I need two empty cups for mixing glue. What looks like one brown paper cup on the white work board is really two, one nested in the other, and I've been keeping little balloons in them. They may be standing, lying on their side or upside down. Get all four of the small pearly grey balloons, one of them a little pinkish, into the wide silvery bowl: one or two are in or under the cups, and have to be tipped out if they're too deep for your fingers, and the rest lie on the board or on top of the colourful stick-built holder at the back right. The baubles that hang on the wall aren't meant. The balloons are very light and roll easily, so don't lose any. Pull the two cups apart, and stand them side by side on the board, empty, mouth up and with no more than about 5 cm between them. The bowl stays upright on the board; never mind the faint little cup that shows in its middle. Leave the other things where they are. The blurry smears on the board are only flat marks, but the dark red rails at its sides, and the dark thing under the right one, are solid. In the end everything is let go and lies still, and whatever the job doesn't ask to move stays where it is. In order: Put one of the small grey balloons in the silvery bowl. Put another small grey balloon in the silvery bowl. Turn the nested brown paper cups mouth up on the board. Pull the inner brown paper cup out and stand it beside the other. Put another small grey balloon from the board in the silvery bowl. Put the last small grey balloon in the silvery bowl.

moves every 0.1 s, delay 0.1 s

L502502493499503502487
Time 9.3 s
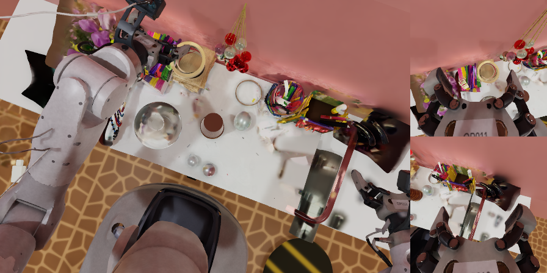C583 R596660255508558581600498491127e542657152 L474651332543557571586500449126e406643227

L504503486498505504487
L510508472496511508481
L514511461495516511487
L516516449493520515481
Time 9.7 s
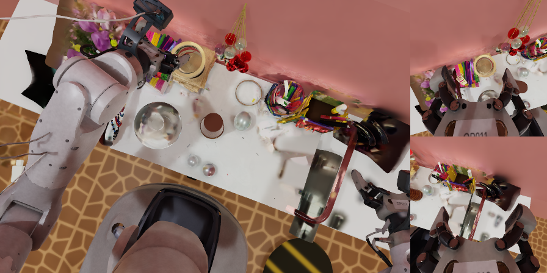C583 R596660255508558581600498491127e542657152 L476653324545563563579504439107e404642227

L518520442492522517487
L520524441493523517481
L520526442493523517487e491491514
L519529443492522517483e493489519
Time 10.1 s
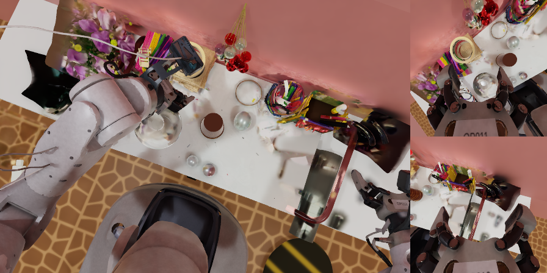C583 R596660255508558581600498491127e542657152 L483663301544580541555512417084e401641229

L518531445493522517489
L518534445493522516491
L518537445492522515500e505483530
L515539448493521516500e509479536
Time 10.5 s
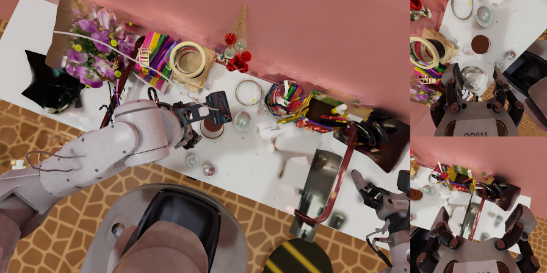C583 R596660255508558581600498491127e542657152 L491676278534592518525510404069e402638235

L512541453495520517500
L512543457495518514500
L512543462495516512500e529496511
L508540473496511509500e523494511
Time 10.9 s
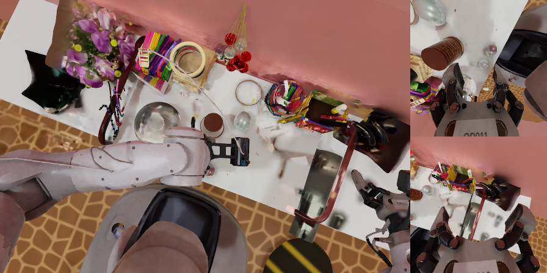C583 R596660255508558581600498491127e542657152 L497692259517598503497503400068e409634244

L506535484498507506500
L502525492499503504500
L501517497
L500509499e502493509
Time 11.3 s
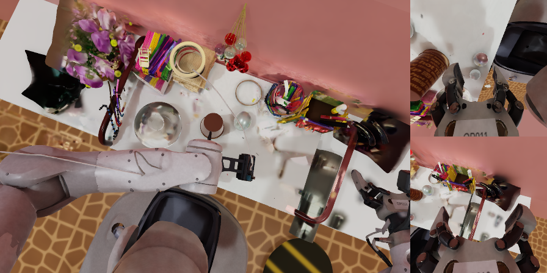C583 R596660255508558581600498491127e542657152 L500704253510599498488500401068e416633246

L499504499e500492509
L499500503
hold
hold
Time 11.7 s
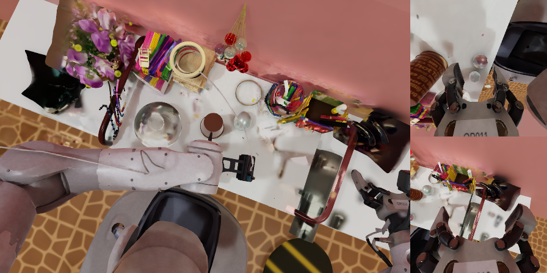C583 R596660255508558581600498491127e542657152 L500706253510600498488499401068e416631248

hold
L499503500
L498505499
L498511497
L498516496e501495506
L498517496e502494507
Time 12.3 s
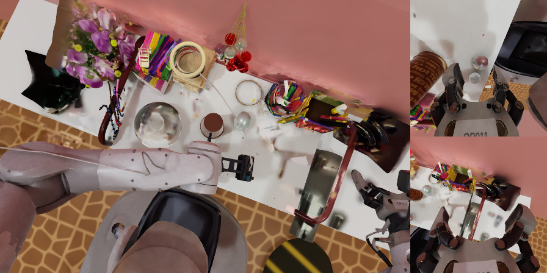C583 R596660255508558581600498491127e542657152 L499708252510599498488499401068e416631248

L498516500
L499512500
L500508498
L500503498500501500460
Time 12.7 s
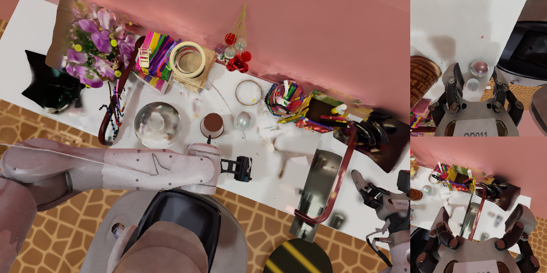C583 R596660255508558581600498491127e542657152 L499714252510600499489500401068e418630249

L500501498500501500460e501494507
L500500499500500500467e501494507
L499499502501500500486
L500499500500500500490
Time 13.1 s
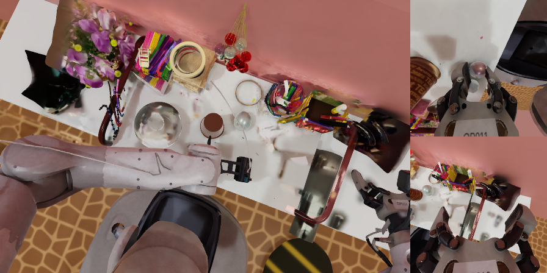C583 R596660255508558581600498491127e542657152 L499714252510600499488500401033e418629251

L500500499499500500490
L500500499500500500490
hold
hold
